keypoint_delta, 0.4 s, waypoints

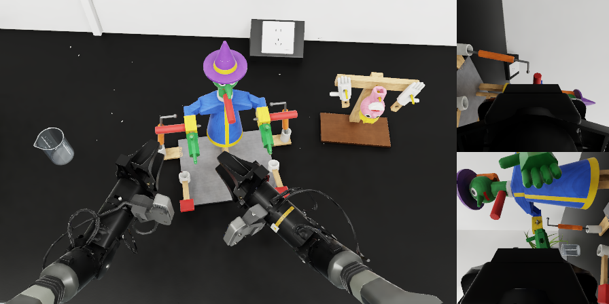R 0 647 335, -70 -13 70, -11 99 6, 39. L -133 654 363, 40 2 92, -7 -100 5, 36. Camera 824, 1 87 49, 100 -1 0

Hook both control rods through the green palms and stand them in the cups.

R562472505531494521501476502 L490511495476509511516506491
